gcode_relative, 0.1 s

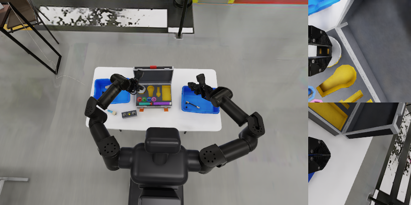R 569 -233 200, 61 37 -71, 52 -86 0, 0. L 558 165 123, 36 -17 -92, -45 -89 -1, 20. Camera 26 19 1330, 31 2 -95, 5 -100 0

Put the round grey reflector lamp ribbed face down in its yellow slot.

T2 G91 G1 X0.1 Y-0.3 Z-2.0 A0.0 B0.0 C0.0 S6.3
